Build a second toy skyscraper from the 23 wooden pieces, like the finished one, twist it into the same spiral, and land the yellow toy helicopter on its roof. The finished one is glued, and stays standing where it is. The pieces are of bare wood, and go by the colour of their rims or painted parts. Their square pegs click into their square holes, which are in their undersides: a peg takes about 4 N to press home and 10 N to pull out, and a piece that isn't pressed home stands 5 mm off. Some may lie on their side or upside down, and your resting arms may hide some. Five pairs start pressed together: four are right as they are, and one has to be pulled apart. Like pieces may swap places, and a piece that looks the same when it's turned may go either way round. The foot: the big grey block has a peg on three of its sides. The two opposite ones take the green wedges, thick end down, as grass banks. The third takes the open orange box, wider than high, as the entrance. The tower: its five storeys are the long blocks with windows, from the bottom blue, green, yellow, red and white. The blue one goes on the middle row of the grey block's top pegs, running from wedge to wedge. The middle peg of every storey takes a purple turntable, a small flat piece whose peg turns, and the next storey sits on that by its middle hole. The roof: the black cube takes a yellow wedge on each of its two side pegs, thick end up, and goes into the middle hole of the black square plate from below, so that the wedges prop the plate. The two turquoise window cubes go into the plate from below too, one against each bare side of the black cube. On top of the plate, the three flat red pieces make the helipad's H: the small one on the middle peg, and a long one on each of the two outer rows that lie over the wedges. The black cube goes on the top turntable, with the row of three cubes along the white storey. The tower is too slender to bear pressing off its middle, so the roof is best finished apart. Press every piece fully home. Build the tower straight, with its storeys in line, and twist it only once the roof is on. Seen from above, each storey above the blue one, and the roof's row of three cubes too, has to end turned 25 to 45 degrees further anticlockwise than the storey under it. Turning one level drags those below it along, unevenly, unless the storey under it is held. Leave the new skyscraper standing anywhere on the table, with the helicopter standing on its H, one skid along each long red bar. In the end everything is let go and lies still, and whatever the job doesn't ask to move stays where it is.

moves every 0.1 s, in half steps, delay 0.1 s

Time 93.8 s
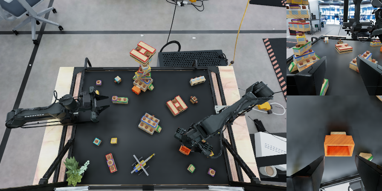C566 R557736278482594471585500448045 L453710336598505521521498402046

L500480500
L500484500
L499480502
L499480502
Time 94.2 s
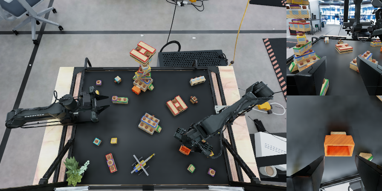C566 R557736278482594471585500448045 L453710336598505520520498402046

L500482500
L500478500
L500480500
L499482502
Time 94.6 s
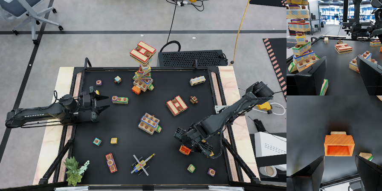C566 R557736278482594471585501448045 L453710336598505520520498402046

L500480500
L498478499
L499480502
L499482502
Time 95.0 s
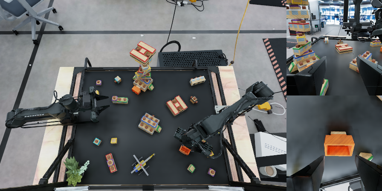C566 R557736278482594471585501448045 L453710336598505520520498402046

L500480500
L500480500
L497466501502500492500
L497440501503500486500
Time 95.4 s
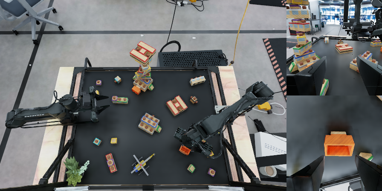C566 R557736278482594471585501448045 L453710336598505521521498402046

L496424500502500483500
L496430500503500486500
L497446501502500488500
L497456501503500490500
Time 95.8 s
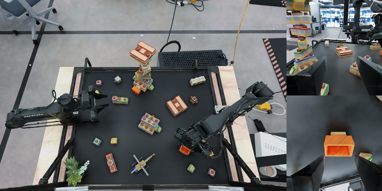C566 R557736278482594471585500448045 L453707336598502520520498402046

L496456498503500490500
L497456501501498489500
L497452501501500489500
L497452501501500489500
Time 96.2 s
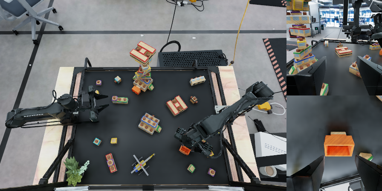C566 R557736278482594471585500448045 L453707336598502521521498402046

L496452498503500490500
L496456498503500490500
L497452501501500489500
L496456503501500489500
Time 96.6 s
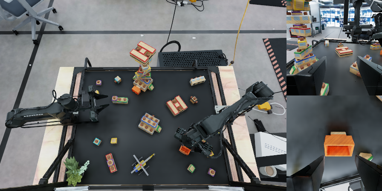C566 R557736278482594471585500448045 L453707336598502521521499402046

L497456501501500489500
L496456498503500490500
L496452498503500490500
L497452501503500490500
